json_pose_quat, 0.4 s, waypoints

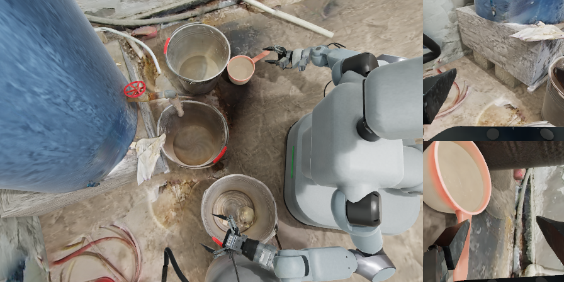R 206 -590 192, 89 -19 -41, 34 -33 88, 77. L 422 331 544, 93 -26 -27, -27 -96 -2, 101. Camera 408 255 1516, 3 -24 -97, -99 -11 0
{"right": {"position": [0.206, -0.590, 0.192], "rotation": [0.375, 0.714, 0.443, 0.392], "gripper": 0.077}, "left": {"position": [0.422, 0.331, 0.544], "rotation": [0.077, 0.788, -0.114, 0.600], "gripper": 0.101}}

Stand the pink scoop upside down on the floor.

{"right": {"position": [0.186, -0.604, 0.156], "rotation": [0.429, 0.681, 0.461, 0.373], "gripper": 0.070}}
